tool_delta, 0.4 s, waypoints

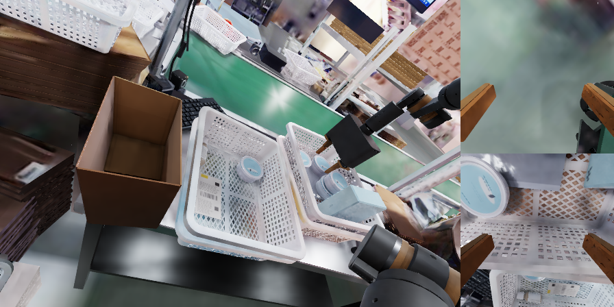R 518 298 508, -2 100 6, 14 6 -99, 72. L -291 910 -335, -13 98 16, 75 -1 66, 72. Base. Head -49 54. Camera 509, 33 60 73, 88 -48 0

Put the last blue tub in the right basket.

R358490502500495488500 L500500500500500500500 B500500500 E500500
